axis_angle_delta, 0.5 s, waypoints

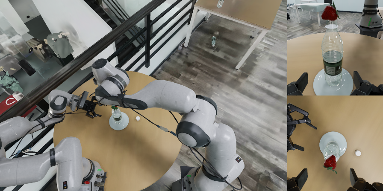R 382 217 305, 0 0 -100, 46 -89 0, 84. L 389 311 158, -8 -91 -41, -100 9 0, 89. Camera -107 -12 1194, 52 4 -85, 6 -100 -1

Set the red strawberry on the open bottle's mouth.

right position: -1.0 -1.4 5.8; rotation: -0.17 0.67 0.72 0.6; gripper: 8.9
left position: 0.0 0.0 0.0; rotation: 0.87 0.46 -0.19 0.1; gripper: 8.9
